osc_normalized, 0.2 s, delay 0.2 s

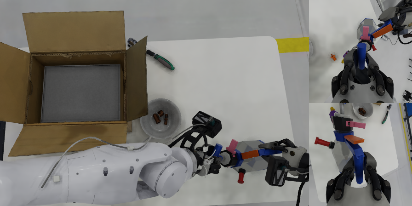R 352 -293 157, 42 66 -63, 90 -20 39, 16. L 334 -153 185, 10 -67 -73, -55 -66 52, 20. Camera 302 16 970, 24 -2 -97, -6 -100 0

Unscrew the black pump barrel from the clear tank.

[0.006, -0.029, 0.001, 0.041, 0.002, -0.001, 1.00, 0.005, -0.055, 0.005, 0.008, 0.028, -0.030, 1.00]
